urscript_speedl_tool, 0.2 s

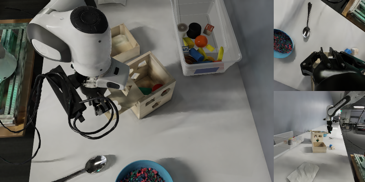R -127 707 302, -11 99 -10, -57 2 82, 35. Camera 842, 0 89 45, 100 0 0

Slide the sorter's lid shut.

speedl(in_tool([-0.122, -0.002, -0.017, 0.00, 0.00, 0.00]), a=5)
rq_move(155)
